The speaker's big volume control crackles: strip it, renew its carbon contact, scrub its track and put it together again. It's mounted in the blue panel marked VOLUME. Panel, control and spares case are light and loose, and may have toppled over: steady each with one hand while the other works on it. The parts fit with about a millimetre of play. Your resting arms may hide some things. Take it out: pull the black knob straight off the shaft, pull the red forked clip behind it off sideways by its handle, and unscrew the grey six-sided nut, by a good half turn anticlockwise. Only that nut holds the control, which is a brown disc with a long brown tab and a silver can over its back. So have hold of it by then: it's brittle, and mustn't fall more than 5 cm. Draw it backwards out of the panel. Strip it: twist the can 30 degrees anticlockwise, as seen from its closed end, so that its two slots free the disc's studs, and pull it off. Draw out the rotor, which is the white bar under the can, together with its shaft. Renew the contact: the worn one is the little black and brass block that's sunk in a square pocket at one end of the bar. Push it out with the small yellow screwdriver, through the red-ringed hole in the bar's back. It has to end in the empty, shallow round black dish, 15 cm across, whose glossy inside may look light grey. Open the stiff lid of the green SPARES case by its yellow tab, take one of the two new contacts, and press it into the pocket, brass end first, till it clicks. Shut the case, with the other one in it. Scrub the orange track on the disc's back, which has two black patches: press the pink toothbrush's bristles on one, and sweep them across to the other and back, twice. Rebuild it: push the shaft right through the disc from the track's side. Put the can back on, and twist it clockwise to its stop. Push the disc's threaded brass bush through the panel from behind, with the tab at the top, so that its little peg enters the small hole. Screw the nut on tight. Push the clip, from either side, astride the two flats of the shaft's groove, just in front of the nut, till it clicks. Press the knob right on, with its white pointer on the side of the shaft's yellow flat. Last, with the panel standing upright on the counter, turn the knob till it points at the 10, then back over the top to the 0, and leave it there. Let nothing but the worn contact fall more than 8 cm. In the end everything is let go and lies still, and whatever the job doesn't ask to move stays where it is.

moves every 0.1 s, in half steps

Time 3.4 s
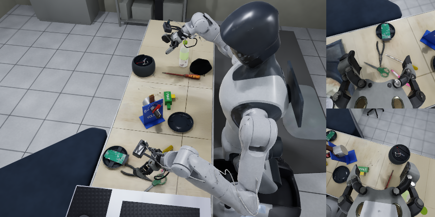C549 R502706545418557492486495599121e608720573 L477738378430561537544497590121e584744341

R495506472503498494460
R492514442506494486460
R493510446506492489460e483444517
R491504447506492492460e470456509
R491510445509494486464
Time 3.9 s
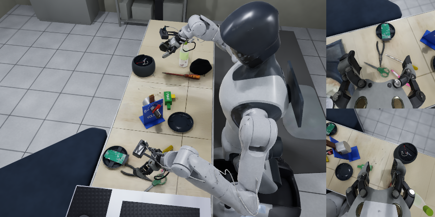C549 R501710533425566491482493598057e602713575 L477738378430561537544497590121e584744341

R488512426507492485479
R489502445502494493493e451484492
R490504443502492493500e459472495
R490510443507494487500
R489512428507490485500
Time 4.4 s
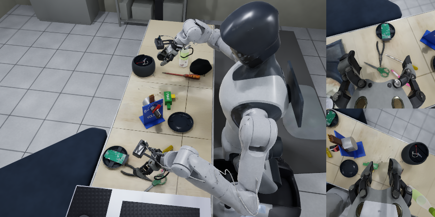C549 R499714518434575489475491596043e587708572 L477738378430561537544497590121e584744341

R490504452504492490500
R490504454503494492500
R489512439505494487500e454452483
R489514428505490485500
R491504453504494490500
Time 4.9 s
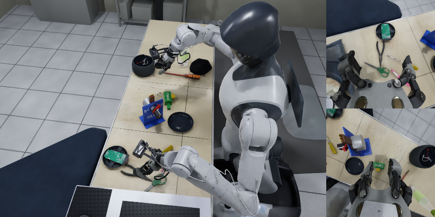C549 R496717504443582488468491594043e576698567 L477738378430561537544497590121e584744341

R491506450504494490500e462464478
R490512438505492487500
R488514429506490486500
R491510450503492489500
R491508450502494490500
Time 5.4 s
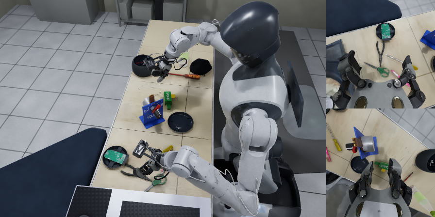C549 R494719490453587487461492592043e565690559 L477738378430561537544497590121e584744341

R492514439503492486500e460462458
R492516430505490485500e456458448
R488508453504494493500
R491506459503494494500
R494508462503494492500
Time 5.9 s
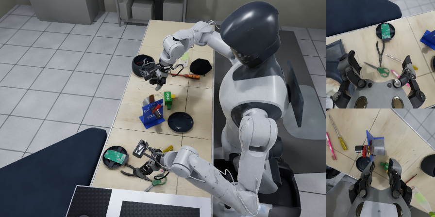C549 R492722477463592487455494589043e557684550 L477738378430561537544497590121e584744341

R495508463503494492500e484466468
R495506469502496493500e491460476
R493502481
R495502483501498499500
R498504486500498497500
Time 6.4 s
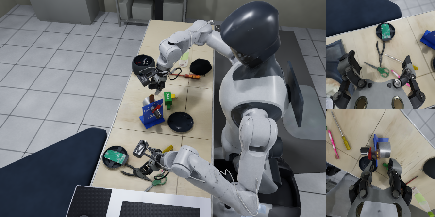C549 R492723471467594487452496588043e554679544 L477738378430561537544497590121e584744341

R497504489502498496500e502468487
R499506487e503460486
R493500493503500500500
R496500490
R499502493500498497500
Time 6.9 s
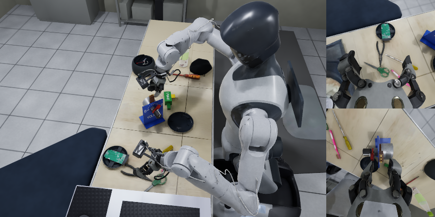C549 R491724468470594487451496587043e554674541 L477738378430561537544497590121e584744341

Re506476494
Re506476497
R496498504
hold
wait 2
R494516497
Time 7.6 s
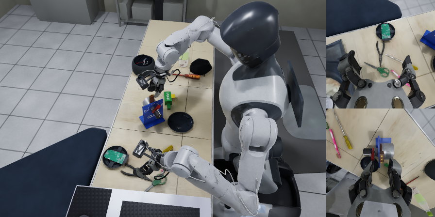C549 R491725468470595487450497587043e554672541 L477738378430561537544497590121e584744341

R490528493
R492534494
R493528496e499492493
R494522497e502486493
R494514500
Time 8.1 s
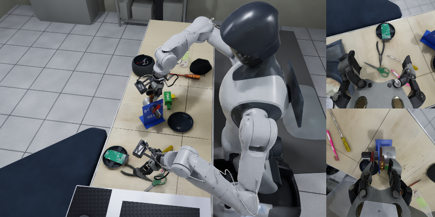C549 R489731466471595487450497587043e553672539 L477738378430561537544497590121e584744341

R496512498
R499510499
R497512500
R497512500
R499514499e500490494
